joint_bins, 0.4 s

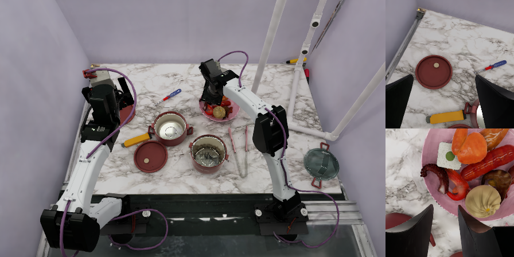R joints 30 132 121 -53 12 43, 465 -42 92, 47 4 -88, -22 -96 -16, 36. L joints -7 62 57 -12 -20 -10, 362 318 286, 93 24 -27, 27 -96 9, 86. Camera -169 51 972, 49 -2 -87, -1 -100 1

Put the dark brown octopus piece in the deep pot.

128 143 132 138 136 144 79 128 128 128 128 128 128 255
